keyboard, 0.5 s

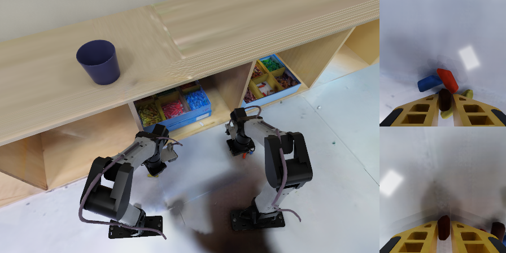R 208 899 390, 2 100 0, 95 -2 30, 10. L -151 888 307, -8 100 -5, 58 1 -81, 10. Camera 913, 0 86 50, 100 0 0

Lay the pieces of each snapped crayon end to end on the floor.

R> a27 r58 w8 i5 j3 x10 L> d16 r40 w13 i7 q9 l4 x10
